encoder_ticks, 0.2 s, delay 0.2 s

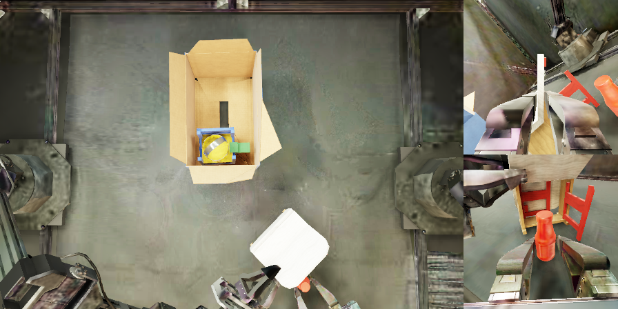R joints 62 46 6 -59 103 148, -208 -155 45, 86 49 -14, 50 -87 0, 28. L joints -38 51 -9 -75 -86 88, -167 -91 125, 60 -78 14, -54 -53 -66, 7. Camera -11 -10 848, 10 1 -99, 1 -100 -1
2755,2573,2111,1378,3215,3732,28,1611,2625,1945,1199,1072,3045,7

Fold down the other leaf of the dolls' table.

2747,2563,2129,1371,3205,3736,0,1611,2625,1945,1201,1070,3038,3
